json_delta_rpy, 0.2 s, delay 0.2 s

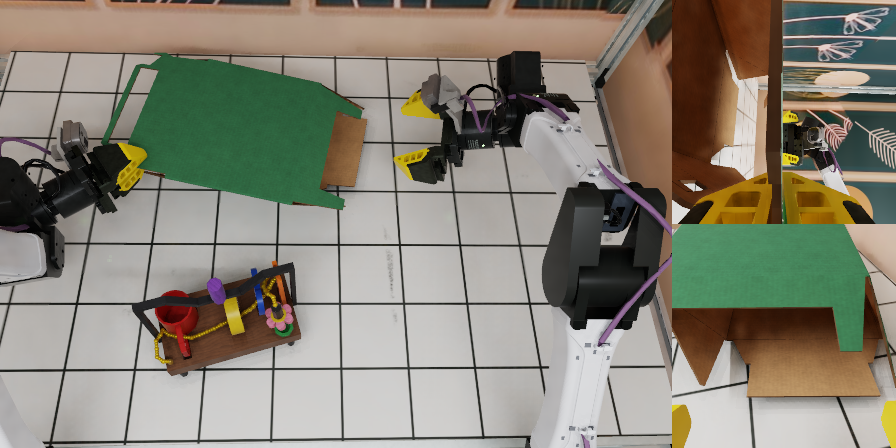R 512 -161 125, 18 91 -38, 98 -20 -1, 92. L 470 240 125, 57 -82 -1, 3 1 100, 3. Camera 1 -4 859, 44 -5 -90, -3 -100 5

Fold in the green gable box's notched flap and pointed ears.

{"right": {"position": {"x": -21.3, "y": 8.5, "z": -14.8}, "rotation": {"roll": -1.7, "pitch": -6.4, "yaw": 1.4}, "grip": 0.54}, "left": {"rotation": {"roll": 0.0, "pitch": -0.1, "yaw": 0.1}, "grip": 0.00}}
